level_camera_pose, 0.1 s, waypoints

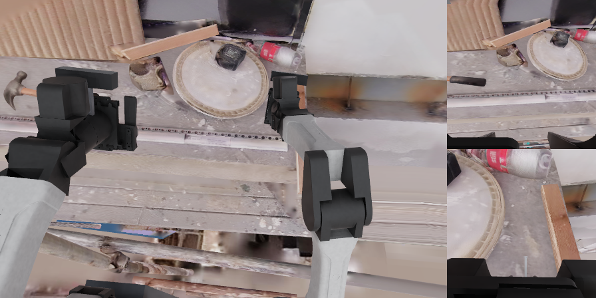R 171 800 517, 11 70 71, 99 0 -16, 30. L -212 573 334, 10 65 76, 99 0 -12, 74. Camera 813, 1 89 46, 100 -1 0
R543700379511570571599500484030 L447643333510565576599500488074

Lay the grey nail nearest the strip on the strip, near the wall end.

R544701380510570571599500485030
